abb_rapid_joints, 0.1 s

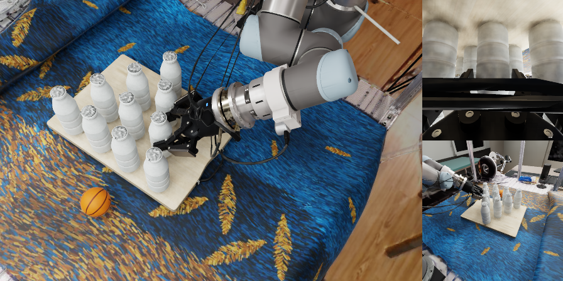R joints 19 -85 128 -152 -140 -114, 513 12 100, 46 -66 -60, 82 57 0, 61. Camera 783 312 765, -42 -27 -87, -62 79 6
MoveAbsJ [18.5,-85.4,127.5,-151.9,-139.8,-114.3], vmax, fine, tool0;
g_MoveTo 61.0;

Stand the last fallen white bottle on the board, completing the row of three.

MoveAbsJ [21.5,-89.2,125.3,-142.6,-140.8,-109.9], vmax, fine, tool0;
g_MoveTo 61.3;
